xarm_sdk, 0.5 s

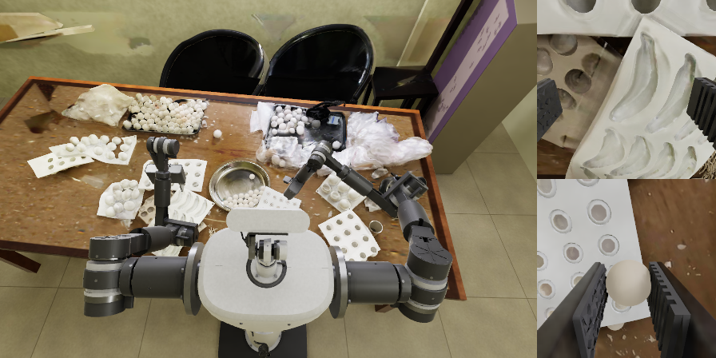R 479 -101 107, 14 25 -96, 86 -51 0, 24. L 475 417 112, -4 -2 -100, -1 -100 2, 80. Camera -197 7 1228, 55 -1 -84, 2 -100 2
right.set_servo_cartesian([478.6, -100.7, 106.5, -179.8, -16.5, 59.6])
right.set_gripper_position(255)
left.set_servo_cartesian([475.2, 417.0, 112.2, 178.9, 2.3, -0.6])
left.set_gripper_position(850)

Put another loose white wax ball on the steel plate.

right.set_servo_cartesian([528.3, 39.9, 108.5, -179.9, -23.5, 60.0])
right.set_gripper_position(0)
left.set_servo_cartesian([475.4, 416.9, 112.2, 178.9, 2.3, -0.6])
